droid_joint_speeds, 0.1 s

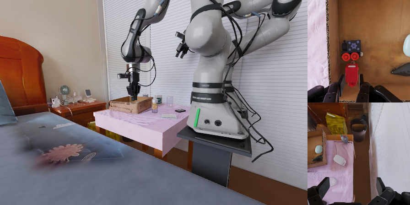R joints -2 -64 -9 -163 -7 128 -5, 350 -276 395, 48 -2 -88, -2 -100 1, 89. L joints -9 11 -1 -141 0 151 -20, 478 136 90, 0 0 -100, 18 -98 0, 32. Camera -120 759 234, 56 -80 -19, -82 -57 0

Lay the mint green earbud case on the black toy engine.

[0.00, 0.00, 0.00, 0.00, 0.00, 0.00, 0.00, 0.00, 0.11, 0.34, -0.32, 0.70, -0.90, -0.27, 0.93, 0.53]
